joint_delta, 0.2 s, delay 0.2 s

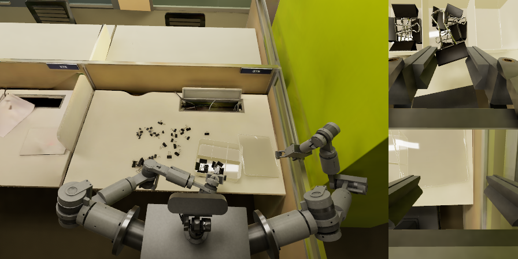R joints 128 -43 -79 -114 65 134 43, 402 -478 272, 24 3 -97, -4 -100 -4, 74. L joints 25 115 -3 -68 -33 87 -102, 349 -118 111, 44 -14 -89, -18 -98 6, 36. Camera -178 8 1437, 54 1 -84, 4 -100 1

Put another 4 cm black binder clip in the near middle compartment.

L455412427527326366783496
